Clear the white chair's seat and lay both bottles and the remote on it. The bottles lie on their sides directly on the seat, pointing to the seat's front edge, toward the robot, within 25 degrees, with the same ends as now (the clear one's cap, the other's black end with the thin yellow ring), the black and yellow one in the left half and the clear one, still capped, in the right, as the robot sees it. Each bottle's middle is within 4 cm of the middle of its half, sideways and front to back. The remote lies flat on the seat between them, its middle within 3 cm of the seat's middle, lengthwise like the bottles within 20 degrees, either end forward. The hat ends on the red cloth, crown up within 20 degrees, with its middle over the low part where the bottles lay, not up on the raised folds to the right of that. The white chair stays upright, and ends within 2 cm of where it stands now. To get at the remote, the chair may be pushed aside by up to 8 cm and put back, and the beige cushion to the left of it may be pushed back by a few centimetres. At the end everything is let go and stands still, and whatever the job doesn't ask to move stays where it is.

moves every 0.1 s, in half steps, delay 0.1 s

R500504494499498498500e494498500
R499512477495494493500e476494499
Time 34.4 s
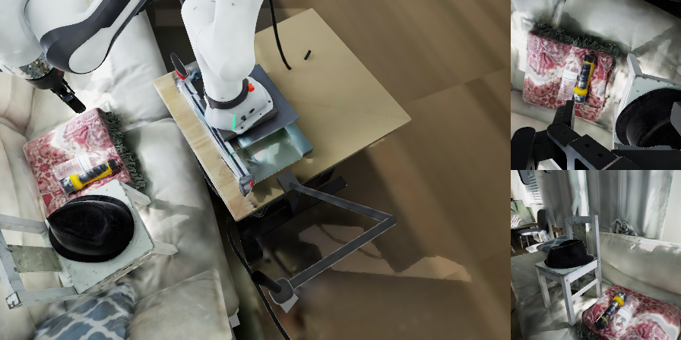C567 R391675373493598518566519428087e499582417

R497528449490486487500e448488495
R495546416486478480500e416482484
R491564385481472473500e383478467
R486584361480466467500e354480442
R484604347483464464500e337486410
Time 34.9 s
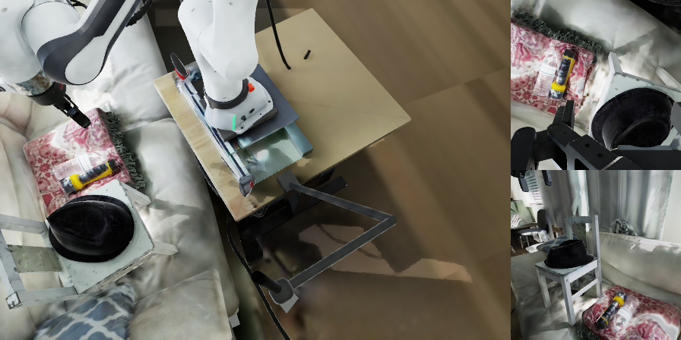C567 R393682362500599512575508435087e490580415

R482622341486462465500e332500375
R479640340492460469500e340516342
R477654345497460475500e361536314
R475662351502458482500e387556293
R472664358505458491500e425576278
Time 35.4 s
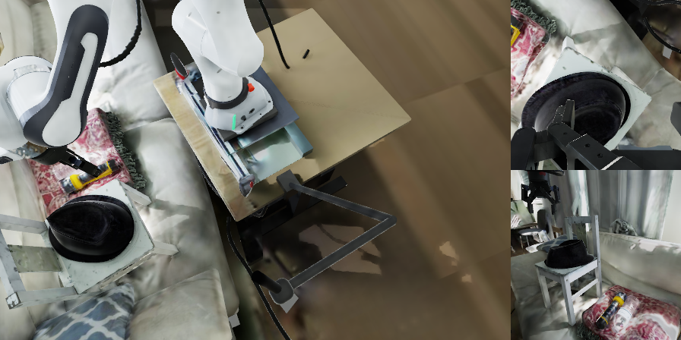C567 R395704336518598508588488455087e467581396

R463660364510454503500e467594266
R451650371513450516500e509610264
R441628379515448526500e544622280
R435602386515448533500e570626308
R435572390512450536500e585622341
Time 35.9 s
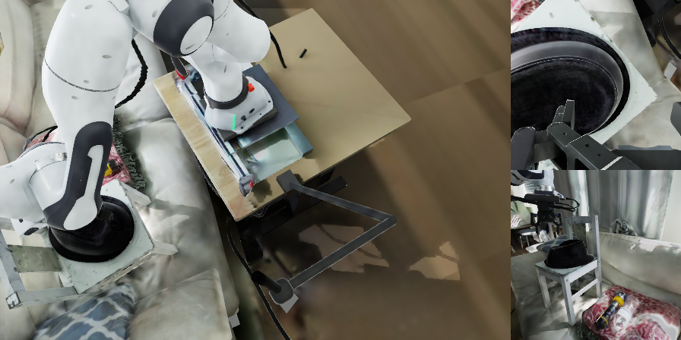C567 R394731314513598518598491481087e463595361

R438546393510452537500e589614372
R446526401507456534500e586600401
R454512417505464528500e573584428
R463504439502474521500e552562451
R468500463499484513500e529540471
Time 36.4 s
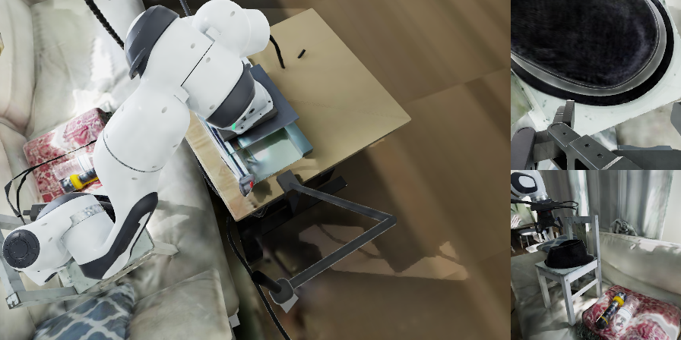C567 R388739297489596524599510508087e477611341

R472496479499492507500
R478494487497496503500
R483494490
R489494489
R491496488
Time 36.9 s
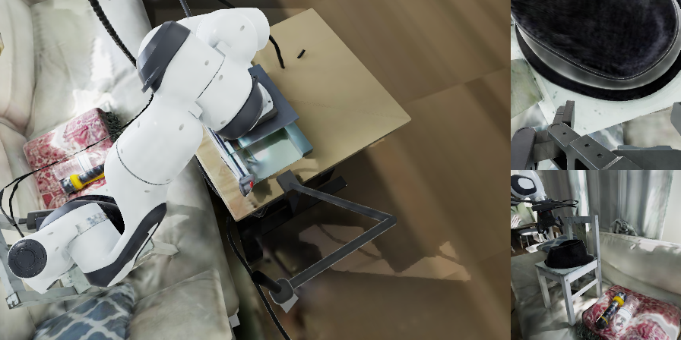C567 R386740295484596525598514512087e480615338

R492498490
R493500494
R497502497
hold
hold
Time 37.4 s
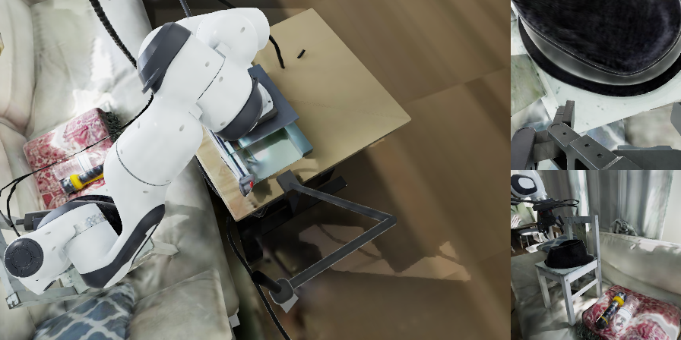C567 R385739293484596523598514513087e480616338

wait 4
R503522503
R504546505
R506580509500498500500
R505606513
R504606522
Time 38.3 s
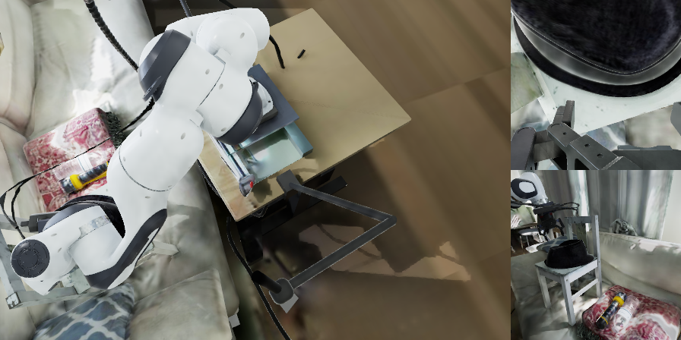C567 R385745293483596523598514513087e480619336

R500596526500498500500
R497562531
R496534534
R488510546
R482498552
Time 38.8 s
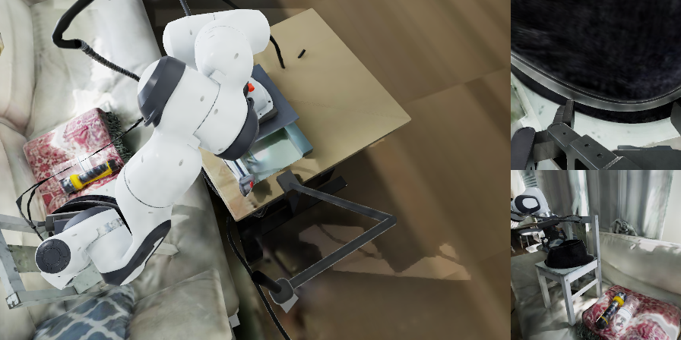C567 R383759299481595524598516514087e477626332

R480494558498500494500
R482490559498500494500
R494468539498500494500
R505448517496500495500
R508416503
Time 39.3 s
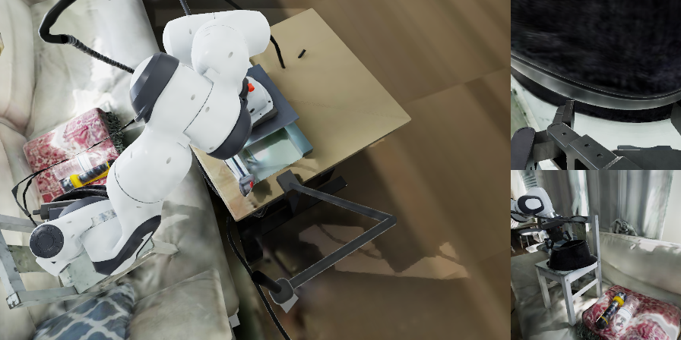C567 R379759306482595524598515514088e475625333

R514392497
R519394505499500492500
R524406518500502489500
R510428546494510481493
R495444569489516472493
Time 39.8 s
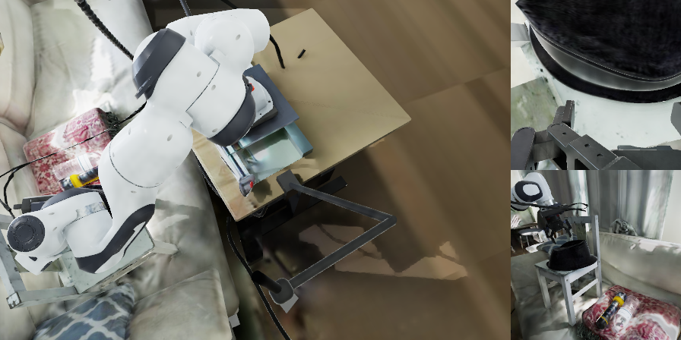C567 R375743304480596520598517514087e476617337

R468456603481524462486
R446462625471528455491
R434462636465532449484
R432462632460534447491
R433462617457534451484
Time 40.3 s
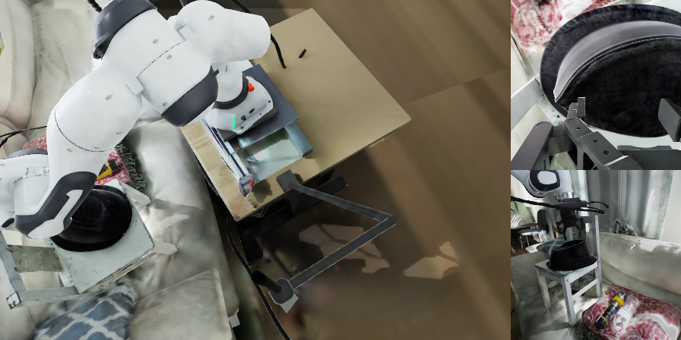C567 R363738326501599512600500496066e460610346

R431462603457532452491
R442478577461528457487
R452492558465526460493
R469508532472520468492
R482520514481514473500
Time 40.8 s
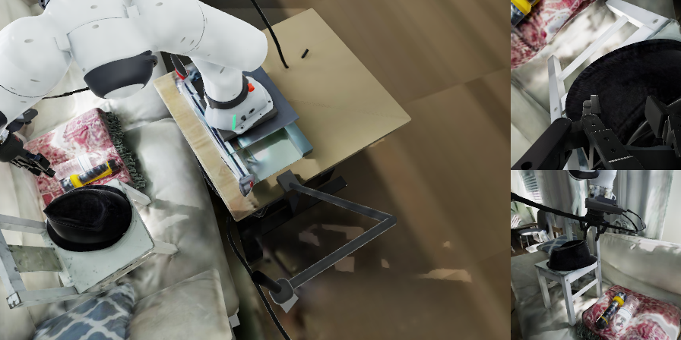C567 R349733349525596485594472478046e436609359

R492526501483514472500
R498524494482514471500
R497526497474522463500
R493528505467530455500
R492534507462538448500
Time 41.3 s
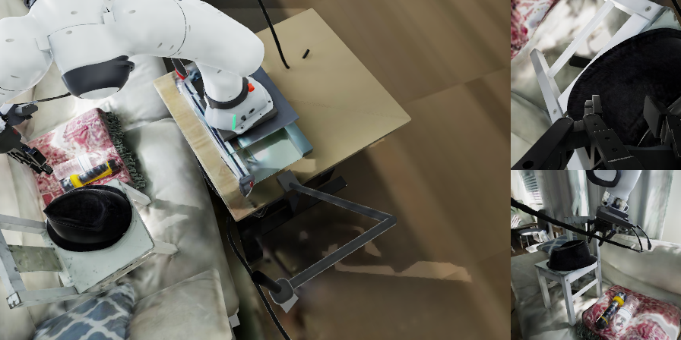C567 R346738351537587468585455473044e424617365

R491540510461542445500
R491548506460542443500
R495552498460540443500
R497554493459540441500
R498554490459538441500
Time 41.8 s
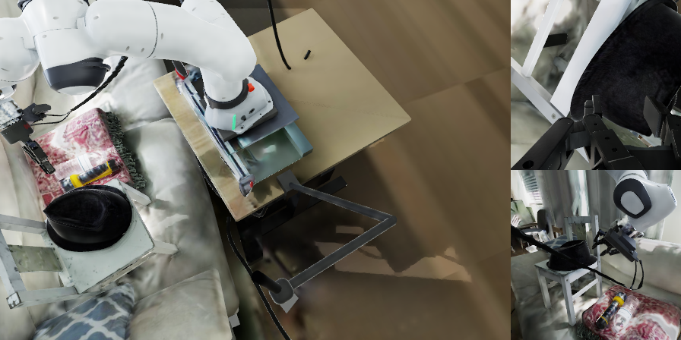C567 R345747354546562436559425470044e408632379

R498554490457538442500
R496552491457538442500
R497546493458536443500
R496540495459532445500
R496530495464526452500
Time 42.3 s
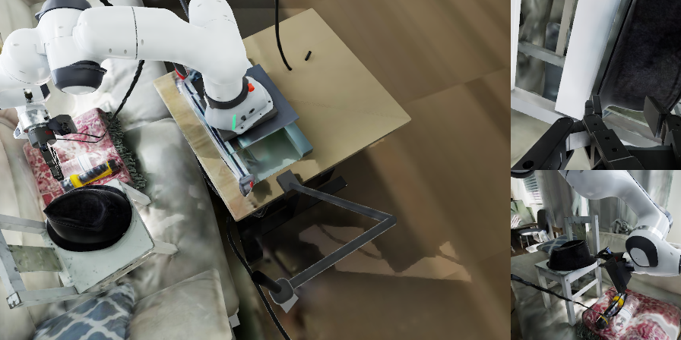C567 R345760353539529412526405481044e399654394

R494520496468522457500
R496508495476514467500
R495496493481508473500
R497486493488500481500
R499480492492496486500
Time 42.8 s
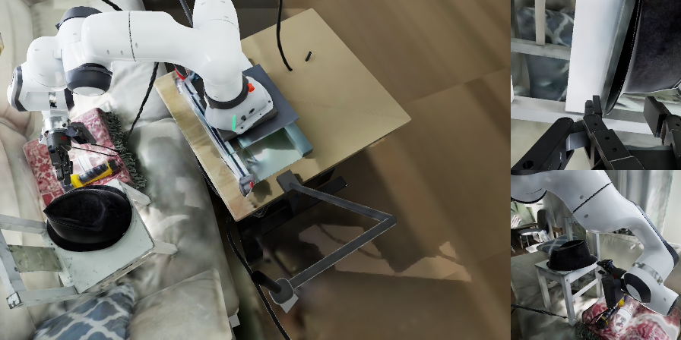C567 R344768354528508404506400493044e398668403

R500476494494496490500
R502476495494496490500
R505478496494496490500
R506478498494496490500
R504484500496496491500
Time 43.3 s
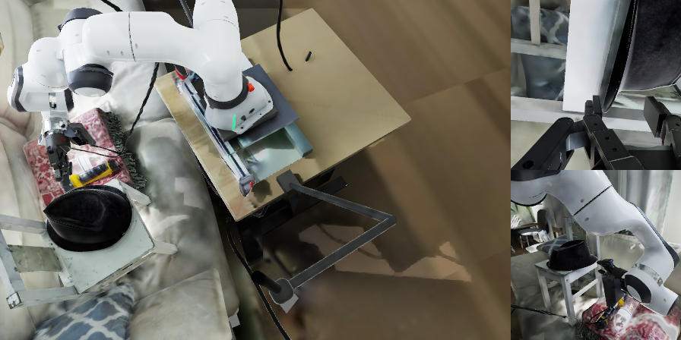C567 R344766353528506404504400495044e398670403

R503490501498498494500
R503496503
R505500502
R504502500
R504502500
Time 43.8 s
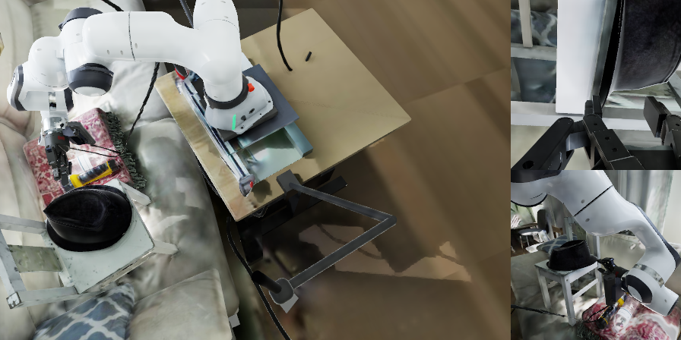C567 R344765353529503404501400497044e398670404

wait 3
R504500483
R504500466
R505500448
R506502435
R508504432
R506506433506502500500
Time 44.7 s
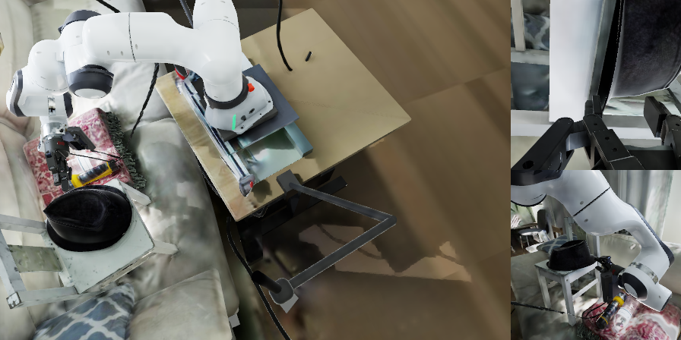C567 R346764347531501405501400499044e398671402

R505506442506504500500
R502504452506508500500
R498504468506510500500
R493502481506510500500
R489498489504512500460
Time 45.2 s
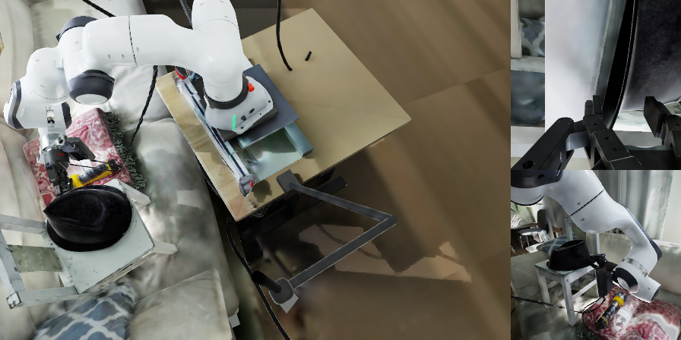C567 R348765338534501406501400499044e399671398

R488498492504512500460
R488498492504512500460
R488498492504510500468
R493498494504508500477
R500500496504506500486
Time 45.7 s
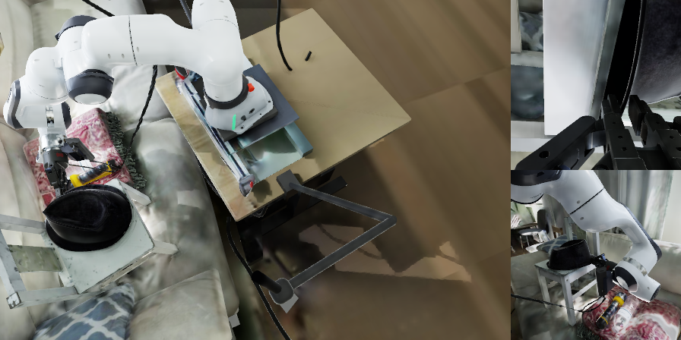C567 R347764337532502405501400498014e398669397

R501508497504506500486
R502512499504504500487
R501514502
R501514502
R499514503
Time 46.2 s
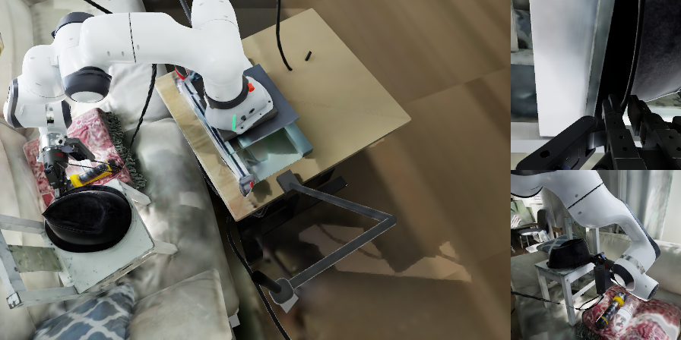C567 R347763337529502404499400498013e398666396

R499514503
R499514503
R499514503
R499514503
R499514503
R499514503
R499512503
R499512503
R499512503
R500492511
R503470518
R504446531
R504424543501502504490
R502402570501512502490
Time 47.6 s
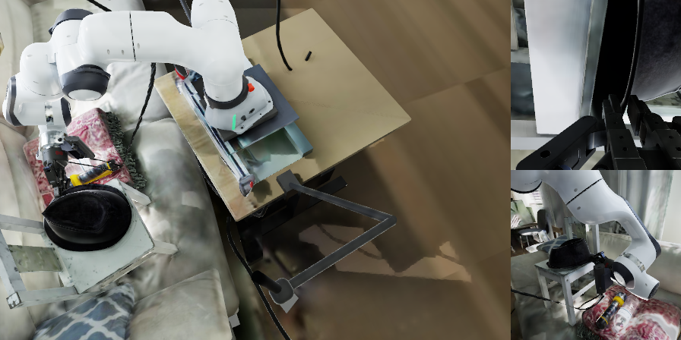C567 R347761338528504404500400496012e398662396

R504386591498520501490
R501386622497530499489
R498390645495536498490
R489416662493542499491
R481442669491544499492
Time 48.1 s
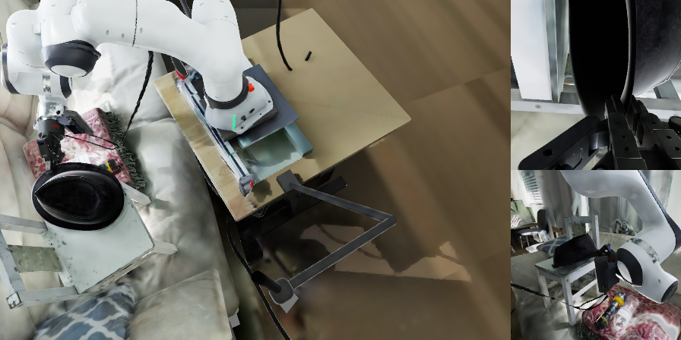C567 R343746357512508401501400492007e399644401

R474468667491542499493
R470488663489540500494
R467502640490532502494
R466508621490526502494
R469514590492520501493
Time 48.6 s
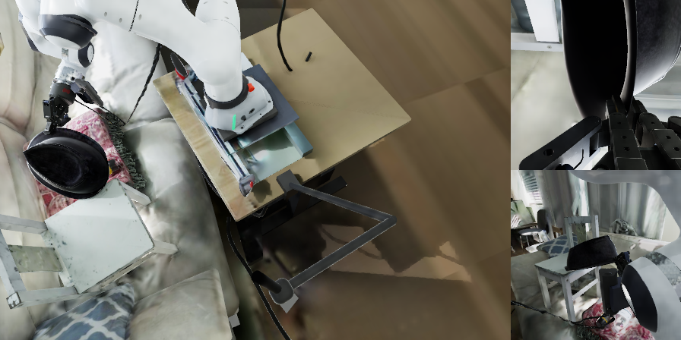C567 R336743388482509402498400492006e401638414

R473518567492516501494
R466520556493520499495
R461522559495528498495
R449532578498542494495
R442538596500554494495
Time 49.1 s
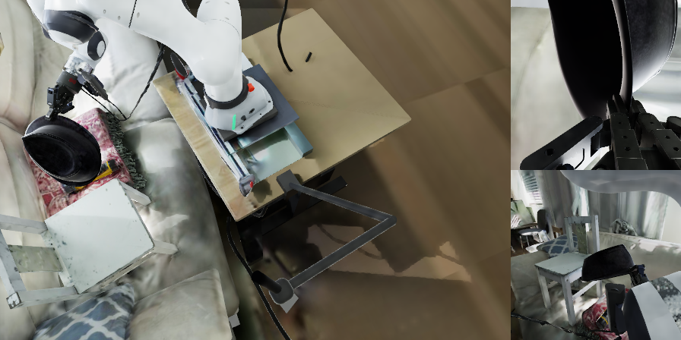C567 R330749403463512408496401489005e401640419

R434544606499562492495
R429548608497566493495
R424552606495568493495
R418554602496568495495
R422552591496562495495
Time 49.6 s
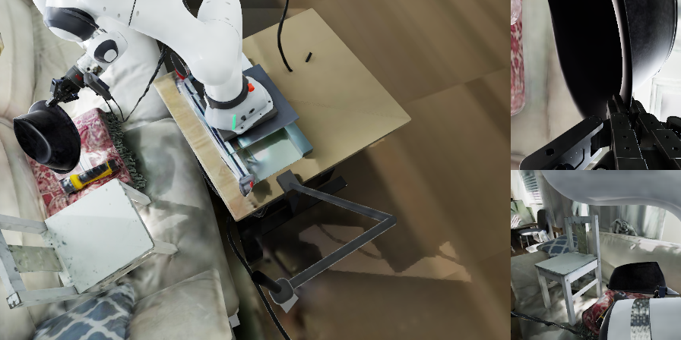C567 R318761426428522435484402485005e401641421

R427546581495556498495
R437538559494544502495
R444532544495534504495
R452530530496520506495
R455530522496510506495
